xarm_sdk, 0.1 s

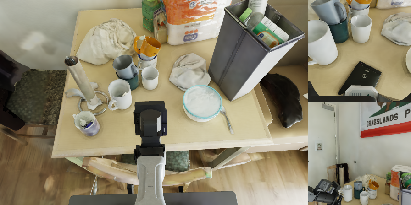R 439 -6 86, 81 0 -58, 0 -100 0, 58. Camera 149 -9 788, 48 -2 -88, -4 -100 0
arm.set_servo_cartesian([438.9, -5.8, 85.5, -179.9, -54.4, 0.0])
arm.set_gripper_position(661)

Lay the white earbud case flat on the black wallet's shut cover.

arm.set_servo_cartesian([465.4, -7.0, 68.3, -180.0, -54.5, 0.1])
arm.set_gripper_position(547)
